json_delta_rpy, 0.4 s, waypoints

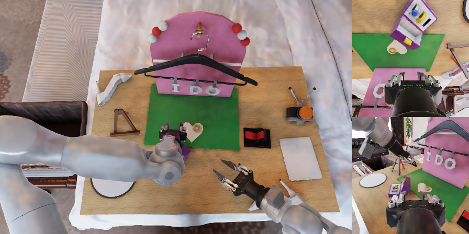R 377 -72 232, 54 71 -46, 80 -60 0, 44. L 514 99 229, 70 5 -71, -7 100 0, 39. Camera 167 26 1077, 40 8 -91, 14 -99 -2

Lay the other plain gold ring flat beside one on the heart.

{"right": {"position": {"x": -9.1, "y": 71.0, "z": -30.5}, "rotation": {"roll": -2.4, "pitch": 2.3, "yaw": 0.6}}, "left": {"position": {"x": -5.5, "y": 33.6, "z": 28.0}, "rotation": {"roll": -0.1, "pitch": -0.1, "yaw": -0.1}, "grip": 0.38}}
